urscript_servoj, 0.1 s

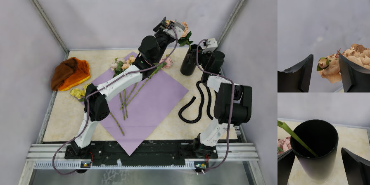R joints -10 102 59 37 -20 -1, 528 -343 184, 98 16 -11, 16 -99 -2, 87. L joints -49 129 125 30 -17 37, 483 -145 432, 79 -46 41, -27 -85 -45, 50. Camera -112 -20 851, 49 3 -87, 0 -100 -3
servoj([-0.1730, 1.7753, 1.0238, 0.6373, -0.3456, -0.0208]) # right
rq_move(6) # right
servoj([-0.8557, 2.2520, 2.1764, 0.5152, -0.3054, 0.6543]) # left
rq_move(112) # left

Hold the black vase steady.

servoj([-0.1483, 1.8214, 1.0812, 0.6491, -0.3097, -0.0195]) # right
rq_move(2) # right
servoj([-0.8430, 2.2605, 2.1779, 0.5123, -0.3012, 0.6408]) # left
rq_move(115) # left
